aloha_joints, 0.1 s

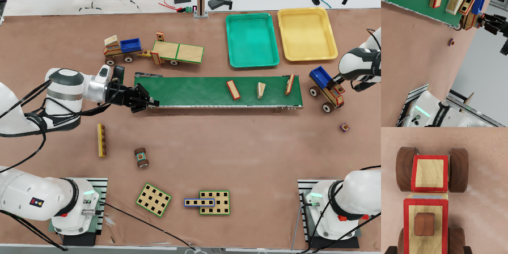R joints -10 3 2 -143 0 148 143, 468 -584 118, 0 0 -100, -49 87 0, 53. L joints -17 -11 -4 -155 -91 112 26, 318 164 271, -11 -94 -32, 40 -34 85, 0. Camera -22 4 1024, 31 4 -95, 1 -100 -4
[-0.297, -0.189, -0.075, -2.697, -1.587, 1.957, 0.458, 0.00, -0.171, 0.053, 0.038, -2.504, -0.002, 2.587, 2.502, 0.60]

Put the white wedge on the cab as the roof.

[-0.297, -0.189, -0.075, -2.697, -1.587, 1.957, 0.458, 0.00, -0.170, 0.028, 0.038, -2.498, 0.000, 2.552, 2.501, 0.60]
